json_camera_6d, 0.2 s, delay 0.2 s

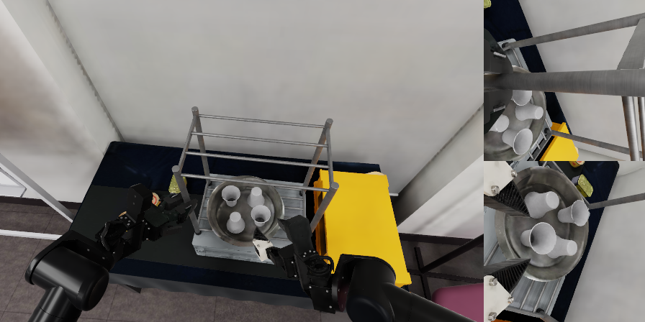R 82 203 854, -27 -17 95, 93 -30 21, 66. L -149 110 781, 55 -29 78, 78 51 -36, 18. Camera 1051, 0 -58 -82
{"right": {"position": [0.082, 0.203, 0.854], "rotation": [-0.244, -0.940, -0.239, 0.932, -0.295, 0.211], "gripper": 0.066}, "left": {"position": [-0.149, 0.110, 0.781], "rotation": [0.296, -0.809, -0.508, 0.778, 0.513, -0.363], "gripper": 0.018}}

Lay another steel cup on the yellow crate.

{"right": {"position": [0.080, 0.202, 0.862], "rotation": [-0.244, -0.940, -0.238, 0.932, -0.295, 0.210], "gripper": 0.066}, "left": {"position": [-0.149, 0.110, 0.781], "rotation": [0.297, -0.809, -0.508, 0.777, 0.514, -0.365], "gripper": 0.000}}
